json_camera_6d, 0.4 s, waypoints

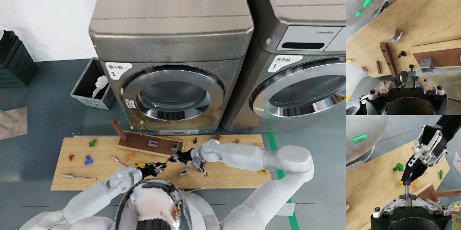R -22 259 1170, -70 29 65, -61 -71 -35, 7. L -51 285 1158, 65 -7 76, -72 -37 58, 30. Camera 1491, -2 -47 -88
{"right": {"position": [-0.022, 0.259, 1.170], "rotation": [-0.360, 0.647, -0.672, -0.613, -0.707, -0.352], "gripper": 0.007}, "left": {"position": [-0.051, 0.285, 1.158], "rotation": [-0.239, 0.926, 0.291, -0.724, -0.370, 0.582], "gripper": 0.030}}

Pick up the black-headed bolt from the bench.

{"right": {"position": [-0.022, 0.259, 1.170], "rotation": [-0.360, 0.647, -0.672, -0.613, -0.707, -0.352], "gripper": 0.000}, "left": {"position": [-0.045, 0.285, 1.165], "rotation": [-0.241, 0.926, 0.290, -0.725, -0.371, 0.581], "gripper": 0.026}}
